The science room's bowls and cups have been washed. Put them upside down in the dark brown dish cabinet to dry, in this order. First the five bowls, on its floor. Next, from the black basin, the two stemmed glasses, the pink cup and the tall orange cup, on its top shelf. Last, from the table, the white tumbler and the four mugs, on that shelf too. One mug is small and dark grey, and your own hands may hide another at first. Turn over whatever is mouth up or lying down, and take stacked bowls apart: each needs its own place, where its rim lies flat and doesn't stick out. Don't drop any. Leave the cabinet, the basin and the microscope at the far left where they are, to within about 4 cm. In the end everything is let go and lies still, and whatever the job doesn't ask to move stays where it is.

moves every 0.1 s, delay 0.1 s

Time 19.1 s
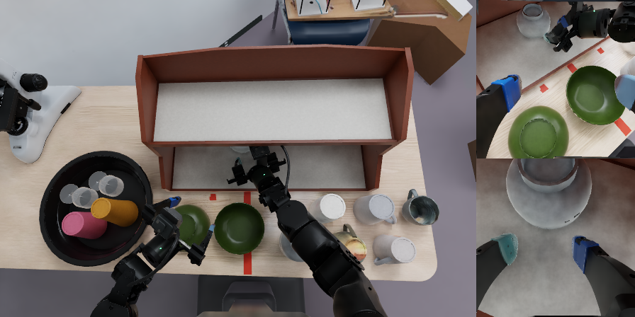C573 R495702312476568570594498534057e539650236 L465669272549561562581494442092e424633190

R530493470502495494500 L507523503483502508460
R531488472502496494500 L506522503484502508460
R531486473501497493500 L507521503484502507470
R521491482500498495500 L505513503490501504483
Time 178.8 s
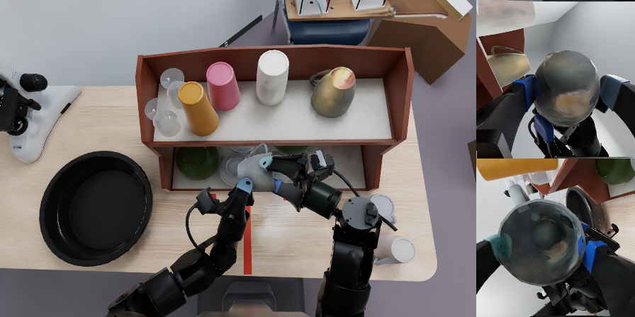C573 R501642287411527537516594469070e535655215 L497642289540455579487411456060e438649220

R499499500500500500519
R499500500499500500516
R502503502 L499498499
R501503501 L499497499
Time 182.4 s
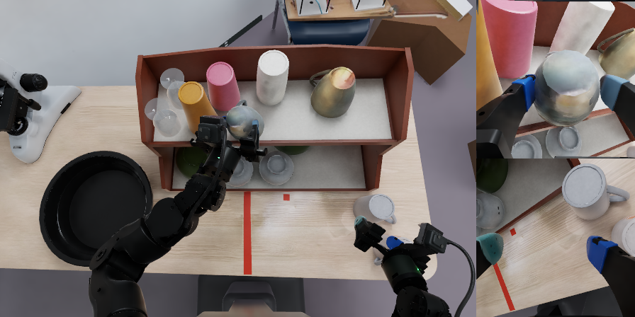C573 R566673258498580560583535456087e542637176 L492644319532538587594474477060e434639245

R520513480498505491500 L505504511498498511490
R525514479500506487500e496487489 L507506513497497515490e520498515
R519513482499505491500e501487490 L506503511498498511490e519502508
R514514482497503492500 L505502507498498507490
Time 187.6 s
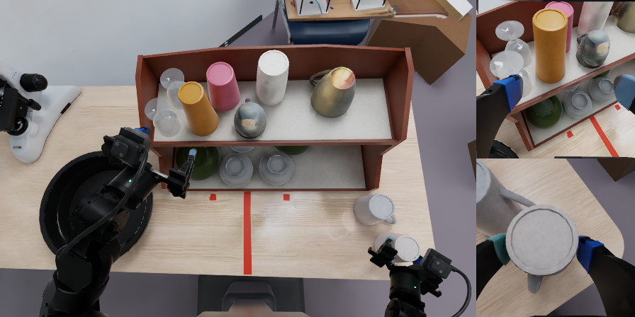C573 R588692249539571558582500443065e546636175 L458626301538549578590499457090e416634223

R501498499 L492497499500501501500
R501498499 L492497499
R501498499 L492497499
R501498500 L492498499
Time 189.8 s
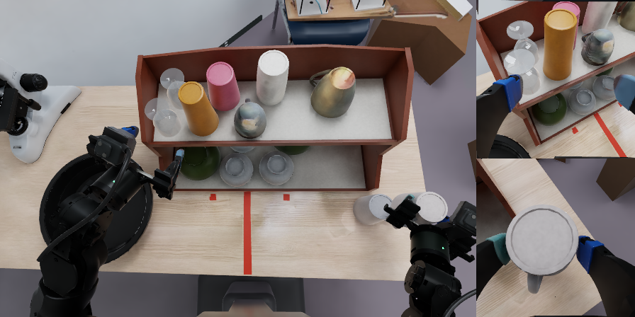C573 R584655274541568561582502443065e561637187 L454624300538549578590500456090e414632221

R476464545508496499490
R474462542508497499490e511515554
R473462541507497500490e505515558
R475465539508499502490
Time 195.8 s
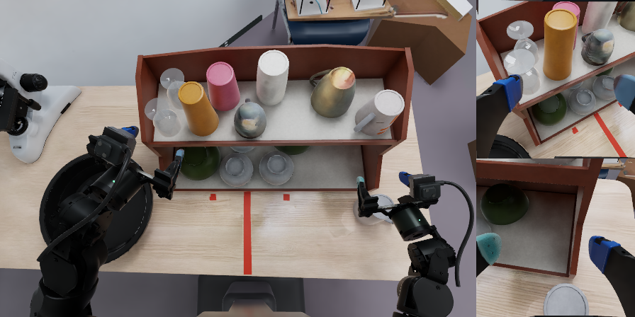C573 R571671287484552584599503517092e561643196 L454624300538549578590500456090e414632221

R515523473497487497500
R516521474497489498500e532472497
R514519476495490497500
R512515479495490496500
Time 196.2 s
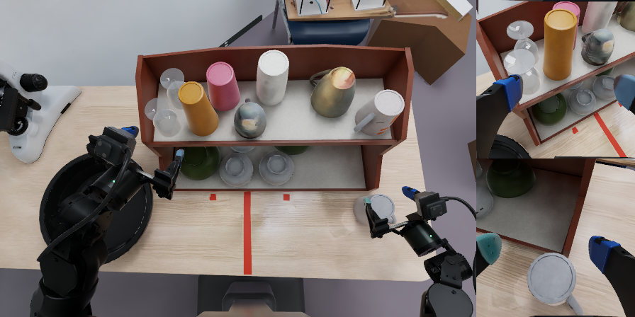C573 R576678278473553580595502531092e569636194 L454624300538549578590500456090e414632221

R510511483496491497500
R509509485496493497500
R507507488497494497500
R505505491498496498500
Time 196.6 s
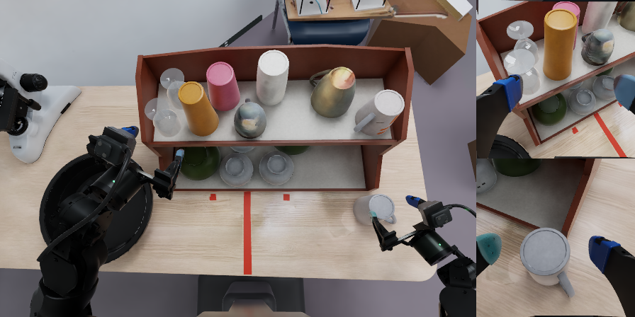C573 R578682273467556576592501540092e576630196 L454624300538549578590500456090e414632221

R504505493498496498500e513486508
R504504494498495499500e514485510
R506504492497495497500
R507503494499496497500
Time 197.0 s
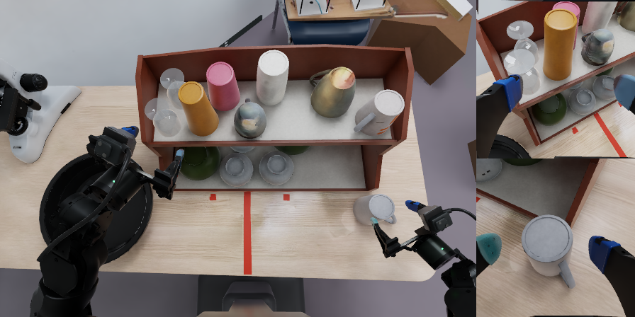C573 R580684270464559572590501544092e579627199 L454624300538549578590500456090e414632221

R504502496499496499500
R503501498e507492508
R501498502e507491506
R502498501
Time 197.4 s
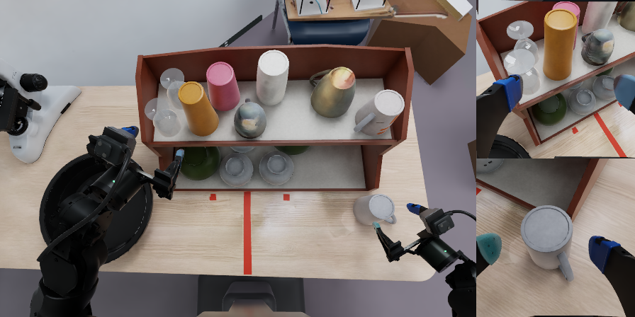C573 R580685269462560571588501547092e580625200 L454624300538549578590500456090e414632221

R502498502
R501498501
hold
hold
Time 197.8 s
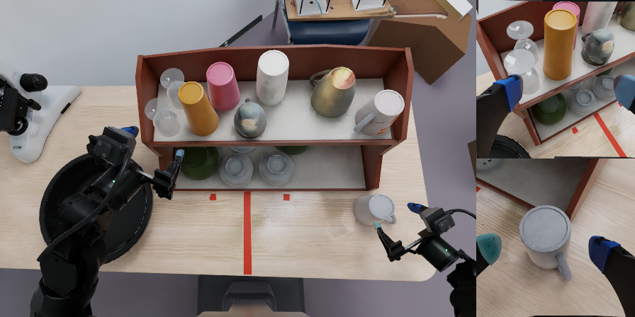C573 R581685269462560571588500547092e581624201 L454624300538549578590500456090e414632221

hold
hold
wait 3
R496510504
R493519509
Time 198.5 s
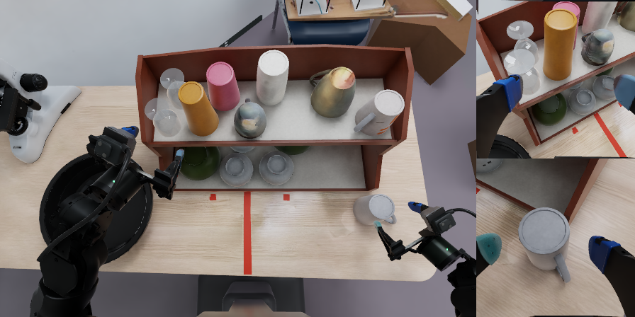C573 R580686269462561570588500548092e581625202 L454624300538549578590500456090e414632221

R491520515
R491518517e494516518
R494509513e499507515
R496507511
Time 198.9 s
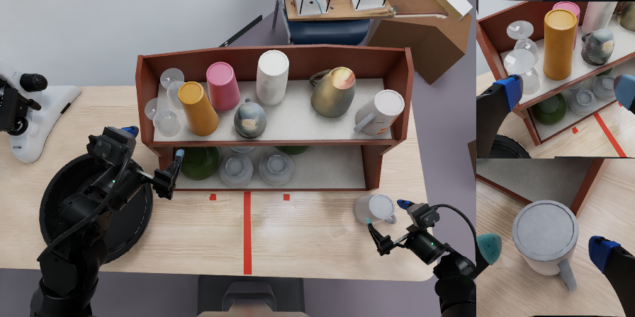C573 R577694272462561569588501548092e579630206 L454624300538549578590500456090e414632221

R497507511
R497506507501500500460
R496502505501500501460
R498500503501501501460
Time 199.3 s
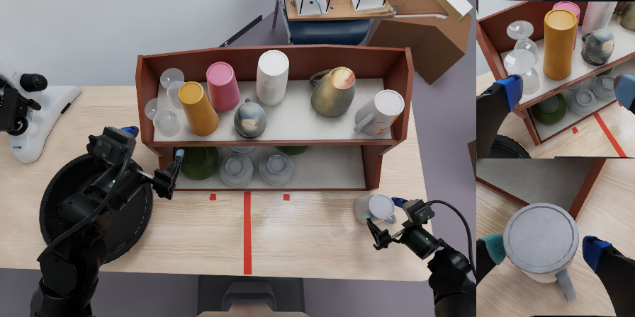C573 R577695275462560570588500548070e578632209 L454624300538549578590500456090e414632221

R498501502501501500460
R498501501500501500460
R498501501500500501460
R499494501
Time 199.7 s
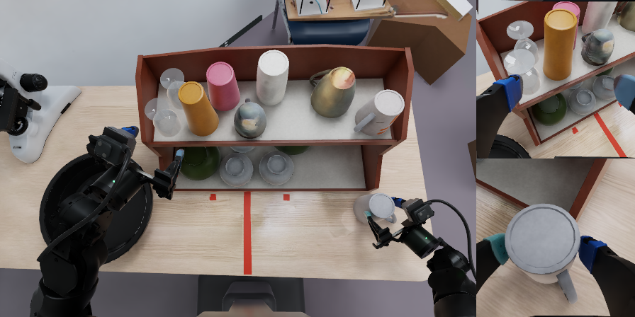C573 R577695275462560571588499547070e578632209 L454624300538549578590500456090e414632221

R500489500
R499484500
R503480500e514477498
R503486500e512481501
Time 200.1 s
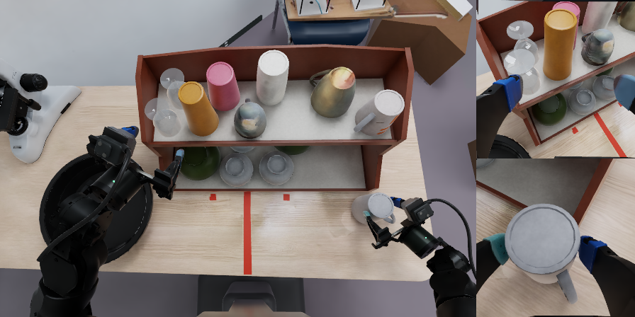C573 R576691276462559571589501546070e580630207 L454624300538549578590500456090e414632221

R503493499
R503496501
R502495502
R502495502
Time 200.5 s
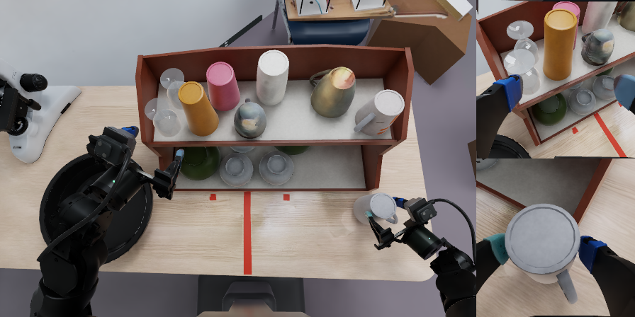C573 R576690275462561570588501548070e582626208 L454624300538549578590500456090e414632221

R501496502
R501498501
hold
hold
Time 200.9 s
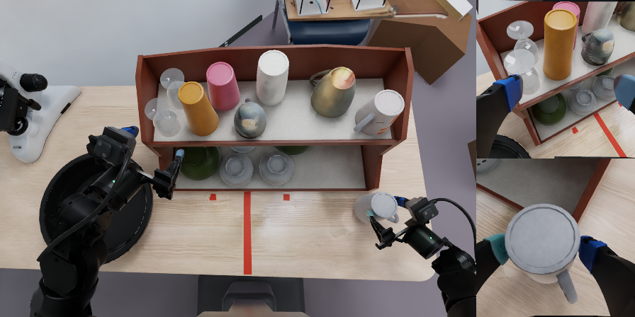C573 R577690275462560570588500548070e582625207 L454624300538549578590500456090e414632221

hold
R496491499501499502490
R491482498502498505490
R480473498503495509490
R471469497504492511490
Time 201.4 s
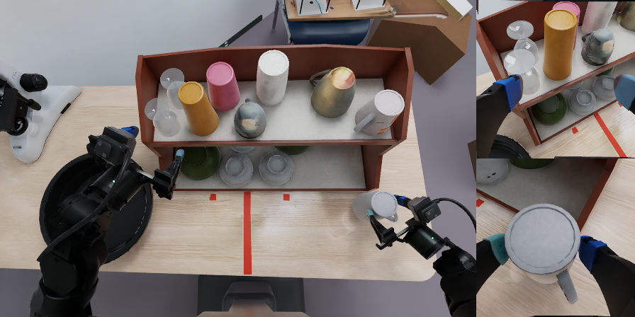C573 R573683275456555571587505550070e583622207 L454624300538549578590500456090e414632221

R464467502505491512490
R463468506506491511490e507485508
R463467510507492511490e506488510
R463467513507491509490
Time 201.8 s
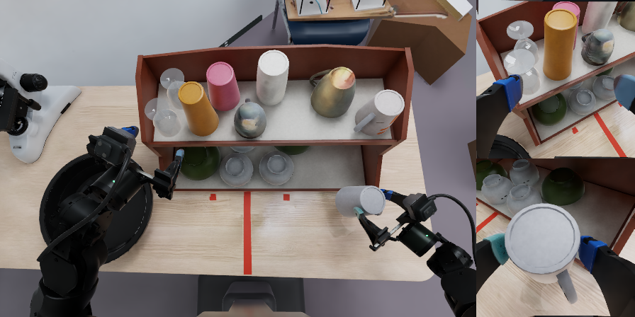C573 R558671276440541569579515560070e586617208 L454624300538549578590500456090e414632221

R465463518508493508490
R465462518508493508490
R466460518507493507490
R467459518507494506490
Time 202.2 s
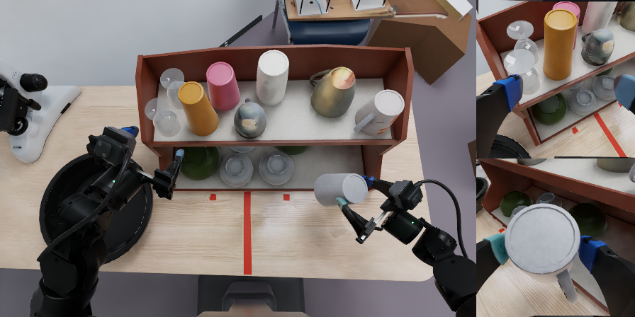C573 R545657283430529566571517568070e586616210 L454624300538549578590500456090e414632221

R468456518507494504490
R470455519506495503490e502496511
R473455523506497500490e501499514
R474457526505497497490
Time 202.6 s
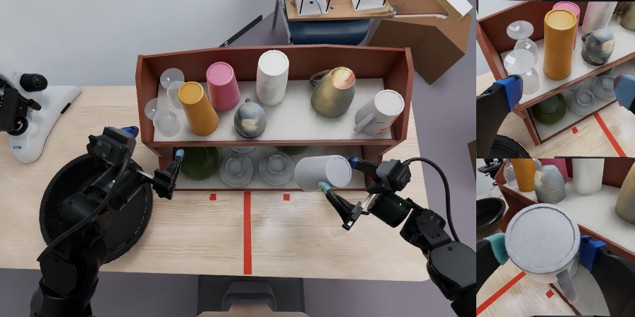C573 R534643290426524563567517573070e586616214 L454624300538549578590500456090e414632221

R478463531504499495490
R481470533503502495490
R484475530503502496490
R484480532501502495490
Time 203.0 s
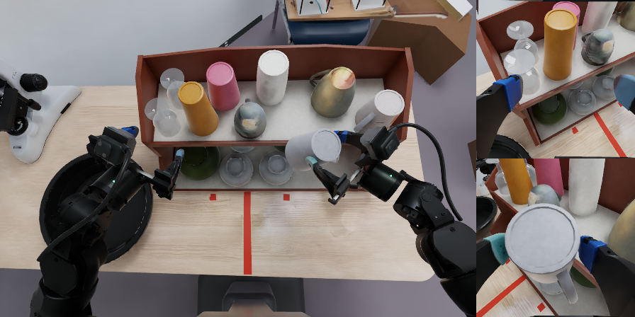C573 R528635300430532564569510571070e584621221 L454624300538549578590500456090e414632221

R485487536499503492490
R487489535499503493490
R486492534498503492490
R487499534495504490490
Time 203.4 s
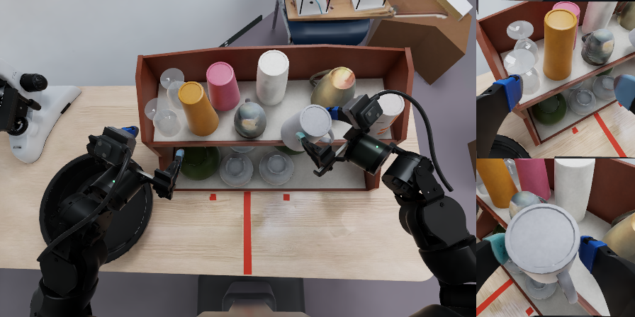C573 R525635313439546564574505567070e579626232 L454624300538549578590500456090e414632221

R488500528496503493490
R488499522498502494490
R489504518496502493490
R491505514496501494490
